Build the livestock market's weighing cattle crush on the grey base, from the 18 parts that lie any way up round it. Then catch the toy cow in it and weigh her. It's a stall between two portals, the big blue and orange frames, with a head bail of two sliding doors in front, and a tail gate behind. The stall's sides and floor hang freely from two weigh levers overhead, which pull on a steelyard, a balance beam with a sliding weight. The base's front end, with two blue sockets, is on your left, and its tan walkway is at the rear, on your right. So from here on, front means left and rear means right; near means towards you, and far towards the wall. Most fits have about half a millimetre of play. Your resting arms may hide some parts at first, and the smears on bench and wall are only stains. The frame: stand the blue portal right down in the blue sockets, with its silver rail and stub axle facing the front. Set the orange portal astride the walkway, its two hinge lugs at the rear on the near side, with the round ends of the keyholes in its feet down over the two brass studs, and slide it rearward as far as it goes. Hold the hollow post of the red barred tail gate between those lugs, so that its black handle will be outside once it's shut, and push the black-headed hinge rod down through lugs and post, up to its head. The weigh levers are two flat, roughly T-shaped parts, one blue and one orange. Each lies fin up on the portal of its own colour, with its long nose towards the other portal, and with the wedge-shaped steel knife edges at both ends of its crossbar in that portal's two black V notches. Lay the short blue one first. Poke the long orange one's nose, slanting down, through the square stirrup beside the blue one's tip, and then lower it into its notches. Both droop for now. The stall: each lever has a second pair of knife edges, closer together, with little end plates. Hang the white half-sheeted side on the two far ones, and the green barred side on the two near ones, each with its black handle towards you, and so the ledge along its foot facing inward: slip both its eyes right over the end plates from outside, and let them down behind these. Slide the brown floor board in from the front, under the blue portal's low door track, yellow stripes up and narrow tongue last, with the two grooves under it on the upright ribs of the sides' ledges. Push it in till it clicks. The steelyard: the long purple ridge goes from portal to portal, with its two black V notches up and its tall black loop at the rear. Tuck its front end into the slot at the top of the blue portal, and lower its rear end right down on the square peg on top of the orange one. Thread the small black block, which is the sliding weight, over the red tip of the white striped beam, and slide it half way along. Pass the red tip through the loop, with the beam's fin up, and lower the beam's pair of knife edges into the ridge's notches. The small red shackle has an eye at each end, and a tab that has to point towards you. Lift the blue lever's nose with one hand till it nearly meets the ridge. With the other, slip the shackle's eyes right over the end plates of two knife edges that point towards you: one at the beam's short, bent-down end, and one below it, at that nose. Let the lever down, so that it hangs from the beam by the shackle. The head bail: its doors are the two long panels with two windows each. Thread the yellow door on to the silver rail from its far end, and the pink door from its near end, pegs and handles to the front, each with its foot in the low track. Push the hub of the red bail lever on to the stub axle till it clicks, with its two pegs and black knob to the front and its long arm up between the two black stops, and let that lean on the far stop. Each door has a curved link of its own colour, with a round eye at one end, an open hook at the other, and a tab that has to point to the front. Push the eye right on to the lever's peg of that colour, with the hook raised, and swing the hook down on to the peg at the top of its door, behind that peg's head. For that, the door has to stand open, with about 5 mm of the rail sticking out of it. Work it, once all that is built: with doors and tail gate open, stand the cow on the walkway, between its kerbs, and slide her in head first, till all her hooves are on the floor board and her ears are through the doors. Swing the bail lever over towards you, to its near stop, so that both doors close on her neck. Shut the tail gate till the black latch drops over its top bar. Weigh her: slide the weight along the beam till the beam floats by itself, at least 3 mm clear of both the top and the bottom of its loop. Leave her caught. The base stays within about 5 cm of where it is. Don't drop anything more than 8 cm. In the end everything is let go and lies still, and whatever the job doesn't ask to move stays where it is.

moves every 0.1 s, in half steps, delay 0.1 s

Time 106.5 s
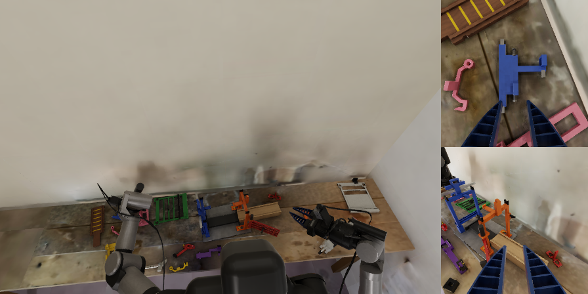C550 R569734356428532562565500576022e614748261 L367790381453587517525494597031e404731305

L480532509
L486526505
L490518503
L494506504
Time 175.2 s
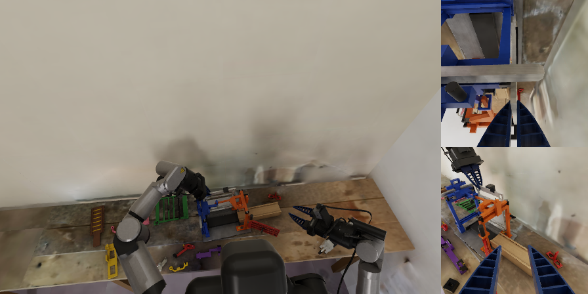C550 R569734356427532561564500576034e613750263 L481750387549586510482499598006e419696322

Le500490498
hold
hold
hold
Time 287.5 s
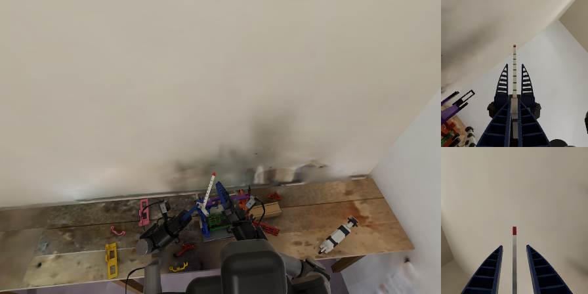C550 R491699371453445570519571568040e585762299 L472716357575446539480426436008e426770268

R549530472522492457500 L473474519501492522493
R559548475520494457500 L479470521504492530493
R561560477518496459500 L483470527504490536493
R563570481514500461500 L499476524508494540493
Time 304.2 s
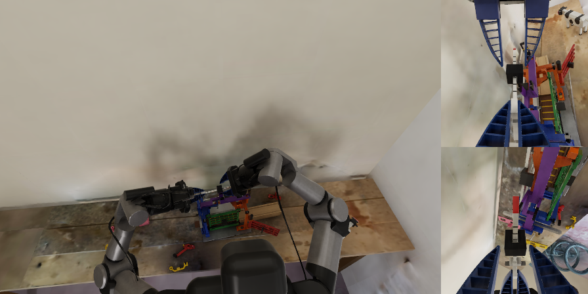C550 R494713373446581521525539412038e585690336 L477712368580545540524539411008e398726300

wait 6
R504500500510492501500
R508500498518484499500
R524504497530474498500
R536504498540466498500
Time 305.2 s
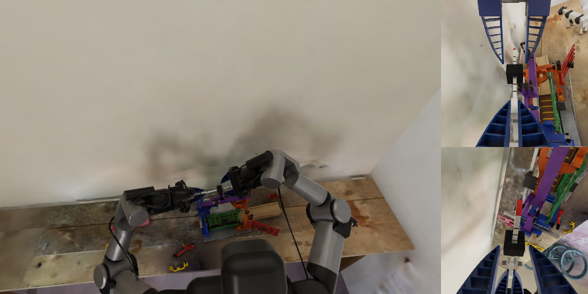C550 R496713373444580524533548419038e589691334 L477712368580545540524539411008e398726300

R556510495544464496500
R567512491548462494500
R579516488548464492500
R587520486546466492500
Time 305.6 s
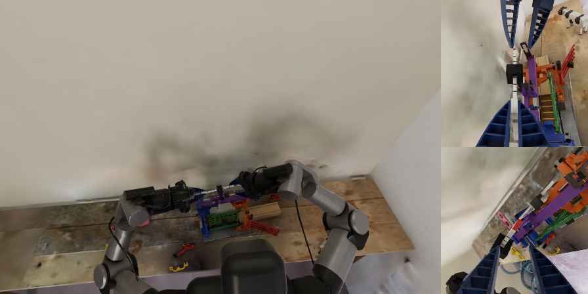C550 R508714372438571533554569453038e604696326 L477712368580545540524539411008e398726300

R583522486542472492500e578538424
R575524488536478492500e564534425
R563520487530482494500
R559520489524486493500
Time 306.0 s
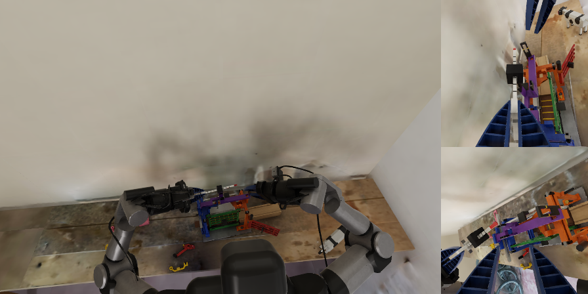C550 R523717369434563541565575489038e619703311 L477712368580545540524539411008e398726300

R553518489522486493500
R547516490522488495500
R549518488524488493500
R553520487524488493500
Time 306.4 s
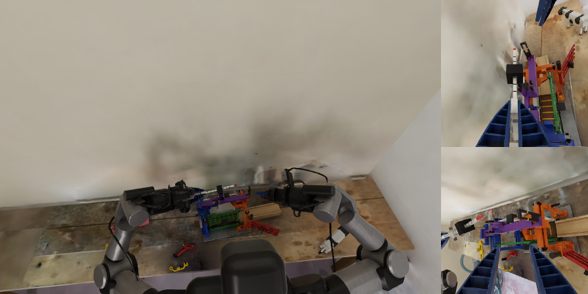C550 R534720367433559545569571511038e626709299 L477712368580545540524539411008e398726300

R565524483532484492500
R575528480541480488500
R583530476545480486500
R583532474549480486500
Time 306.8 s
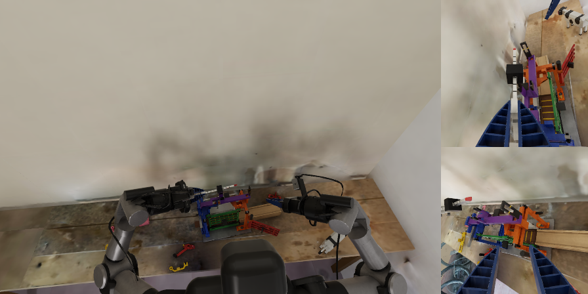C550 R548724363431552550572557540038e626725287 L477712368580545540524539411008e398726300

R577532476551482487500
R573532478553484485500
R559528481551486483500
R551526485547488484500e457552446
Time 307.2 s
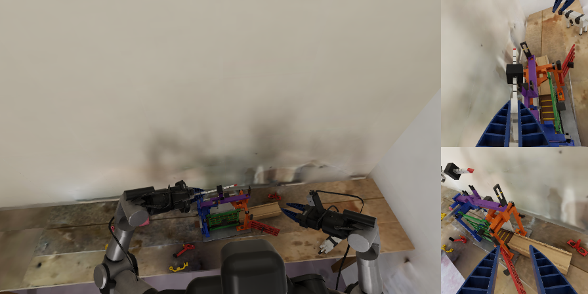C550 R563731358428540557568524569038e618744272 L477712368580545540524539411008e398726300

R533518490535492488500e468534462
R522516495524496491500
R510508499512498495500
R506504502
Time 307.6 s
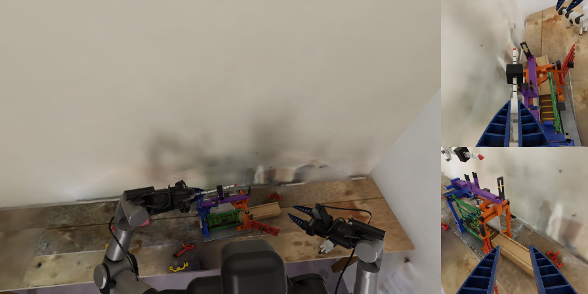C550 R569734356428532561565500576038e612751265 L477712368580545540524539411008e398726300

R502500502
hold
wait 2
L514484501498508494493
L528470503499516490493
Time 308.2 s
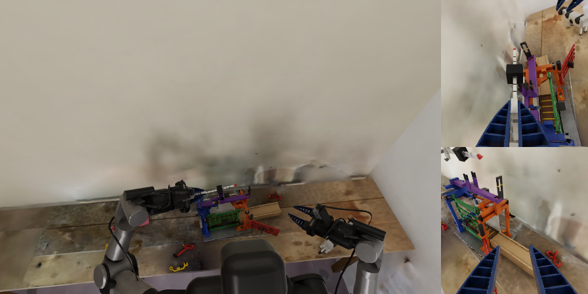C550 R569734356428532562565500576038e612752265 L477711368580544540523538411008e399726301

L544512504476514493493
L552560507456510498493
L542566510454506502493
L527548513456500504493
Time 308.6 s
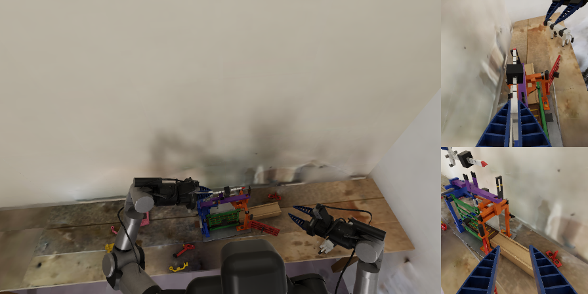C550 R569734356428532562565500576038e612752265 L485717370585547524517518403008e404725308

L513536519472498503493
L505536522486500501493
L499524512494500502493
L502508502
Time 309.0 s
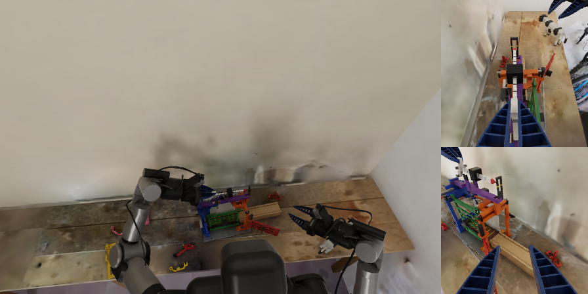C550 R569734356428532562565500576038e612752265 L487724374584552516518501402008e409724313

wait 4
L504500498
L506500498
L508500500
L508500500
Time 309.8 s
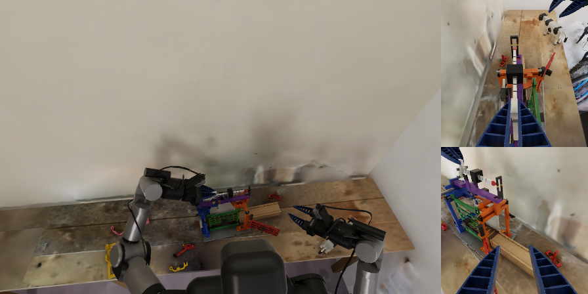C550 R569734356428532562565500576038e612752265 L488725374584552516518501402008e409724313

L508500500
L508500500
L508500500
L508498500
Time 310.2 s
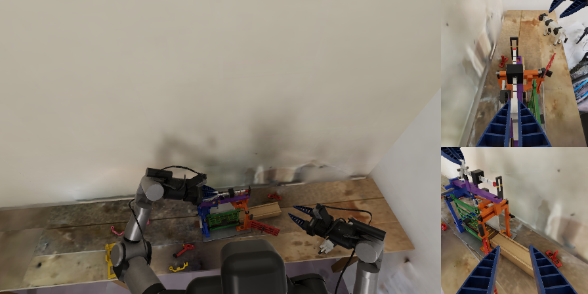C550 R569734356428532562565500576038e612752265 L489725374584552516518501402008e410724314

L508498500
L508500502
L508500502
L508500500
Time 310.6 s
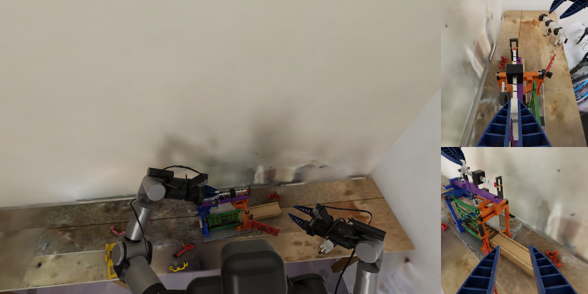C550 R569734356428532562565500576038e612752265 L491725374584553516518501402008e411724314

L508500500
L508500500
L508500502
L508500502
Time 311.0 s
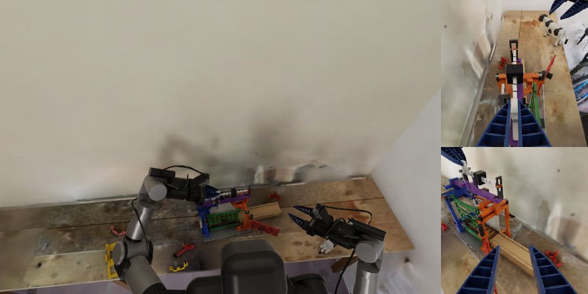C550 R569734356428532562565500576038e612752265 L492725374584553516518501402008e411724315

L508500500498500498493
L508500500
L508500502
L506500502
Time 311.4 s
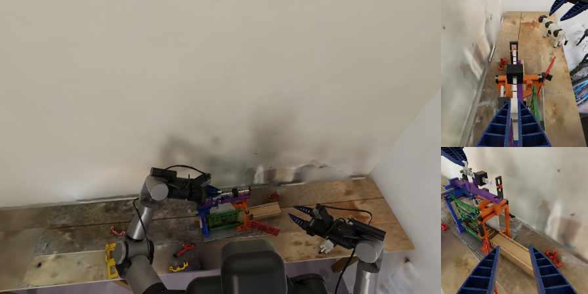C550 R569734356428532562565500576038e612752265 L494725375584552515518500402008e412725315

L506502502500498498493
L506504502500498496493
L506506500
L506504500
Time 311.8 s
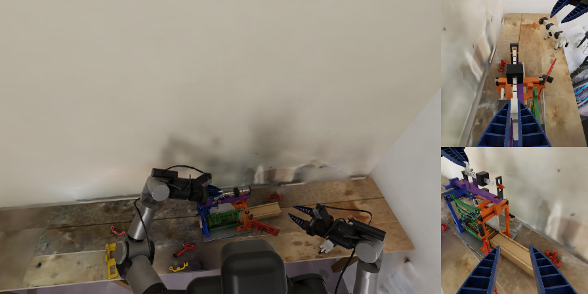C550 R569734356428532562565500576038e612752265 L495726375585551516519500402008e412726315

L504502500502500498493
L502506500
L500508500500500496493
L500508500
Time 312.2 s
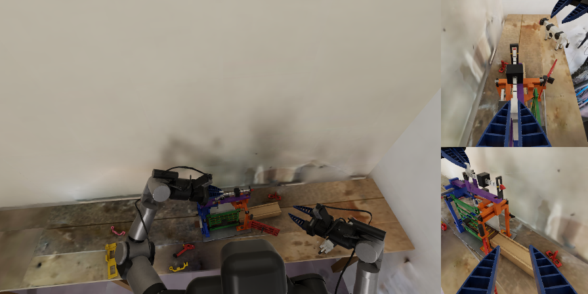C550 R569734356428532562565500576038e612752265 L495726375585550516519501402008e412727315

L498508500
L500506500500500496493
L500504498
L498504498
